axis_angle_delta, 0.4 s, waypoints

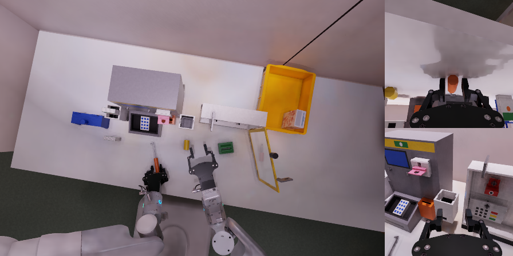R 566 -69 174, 91 37 -18, 38 -93 -1, 37. L 466 77 17, 53 16 -83, -30 95 -1, 26. Camera 605 -44 812, 5 1 -100, 14 -99 0

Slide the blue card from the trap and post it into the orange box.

right rotation: 0.08 -0.48 -0.87 0.1; gripper: 4.8
left position: -1.1 0.1 5.4; rotation: -0.76 -0.20 0.62 12.5; gripper: 4.2
